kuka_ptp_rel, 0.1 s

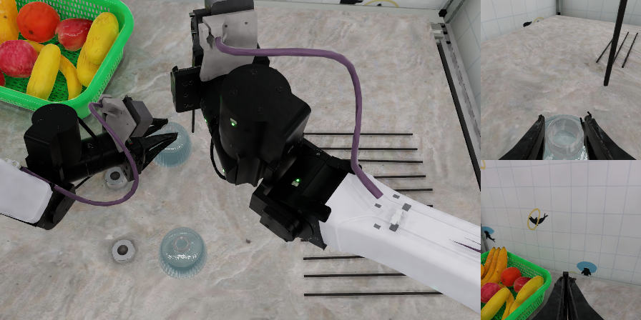R joints 53 87 62 24 33 3, 367 -2 327, 96 29 -1, 29 -96 -3, 3. L joints -21 116 37 64 38 9, 376 54 75, 49 -84 -21, -86 -51 1, 29. Camera 4 -5 708, 45 -9 -89, -3 -100 9

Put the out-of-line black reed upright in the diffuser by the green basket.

R: PTP_REL {A1 0.10, A2 0.39, A3 -0.27, A4 0.86, A5 0.06, A6 -0.16}
R: GRIP(0.0)
L: GRIP(23.4)
